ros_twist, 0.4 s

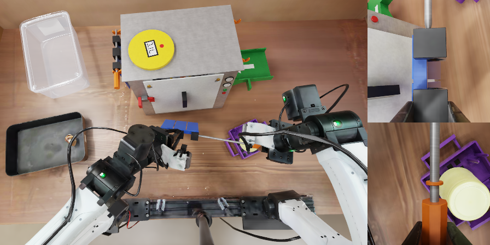R 176 -192 182, 5 22 -98, 98 -21 1, 15. L 213 54 175, 51 -60 -61, -70 12 -70, 24. Camera 64 30 783, 30 0 -96, -2 -100 -1

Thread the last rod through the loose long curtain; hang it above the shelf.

right_twist: {linear: {x: 0.001, y: -0.034, z: -0.008}, angular: {x: -0.19, y: 0.00, z: -0.08}}
right_gripper: {position: 0.000}
left_twist: {linear: {x: 0.015, y: 0.041, z: -0.040}, angular: {x: 0.17, y: 0.02, z: 0.17}}
left_gripper: {position: 0.000}
